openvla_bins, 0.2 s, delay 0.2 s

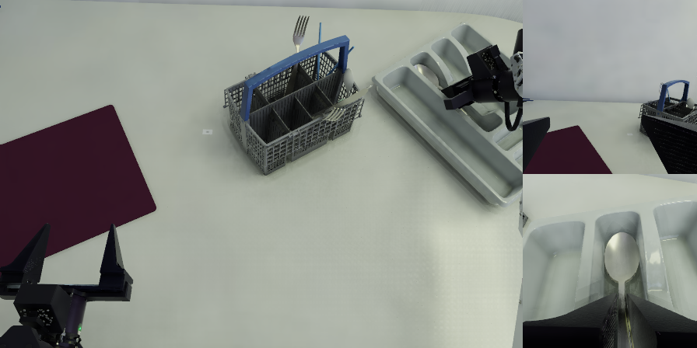R 387 -174 995, -42 -9 90, 83 -44 34, 9. L -251 81 651, 2 -87 49, 100 1 -3, 88. Camera 833, 2 -46 -89

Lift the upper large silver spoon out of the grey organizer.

128 128 128 128 128 128 0 128 128 128 128 128 128 255
